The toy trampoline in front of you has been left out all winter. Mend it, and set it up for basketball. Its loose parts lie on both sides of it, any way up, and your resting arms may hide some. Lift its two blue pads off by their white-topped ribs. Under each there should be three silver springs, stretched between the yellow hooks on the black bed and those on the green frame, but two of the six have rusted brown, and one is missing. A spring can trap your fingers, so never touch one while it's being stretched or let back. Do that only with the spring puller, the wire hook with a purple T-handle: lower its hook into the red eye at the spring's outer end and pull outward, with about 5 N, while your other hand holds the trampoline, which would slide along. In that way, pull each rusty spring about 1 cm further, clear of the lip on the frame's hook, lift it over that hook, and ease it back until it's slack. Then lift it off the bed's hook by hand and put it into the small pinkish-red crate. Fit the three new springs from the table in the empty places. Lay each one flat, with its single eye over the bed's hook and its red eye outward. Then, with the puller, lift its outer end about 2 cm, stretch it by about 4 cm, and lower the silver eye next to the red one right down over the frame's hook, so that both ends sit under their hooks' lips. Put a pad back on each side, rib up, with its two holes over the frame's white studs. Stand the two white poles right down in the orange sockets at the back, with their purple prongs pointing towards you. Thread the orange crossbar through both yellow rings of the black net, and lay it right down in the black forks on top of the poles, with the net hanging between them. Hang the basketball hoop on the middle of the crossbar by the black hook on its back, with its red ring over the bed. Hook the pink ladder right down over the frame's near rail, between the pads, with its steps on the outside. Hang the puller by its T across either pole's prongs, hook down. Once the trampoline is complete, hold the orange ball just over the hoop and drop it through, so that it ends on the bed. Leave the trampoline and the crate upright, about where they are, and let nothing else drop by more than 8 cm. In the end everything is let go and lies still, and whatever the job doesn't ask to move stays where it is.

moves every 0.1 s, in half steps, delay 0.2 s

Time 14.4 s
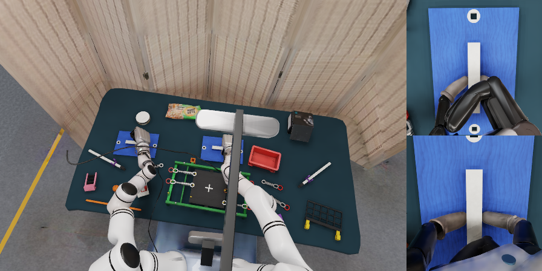C563 R534795386483599503511499599017e555707296 L421797394472596502510501600017e438713303

R497502498
hold
hold
hold
hold
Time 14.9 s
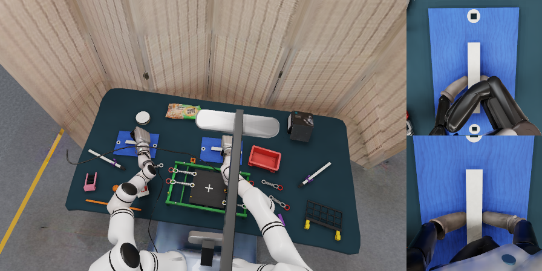C563 R533797385483598502510500599017e554708296 L421797394472596502510501600017e438713303

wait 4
R500500500500500500514 L500500500500500500514
R501500498500500500509 L500498500500500500509
R501496498500500500528 L504494500500500500528
R504492500501500498525 L504490500500500500525
R506482501501500498513 L504480500501500498513
R505476498498500499505 L505474498501500498505
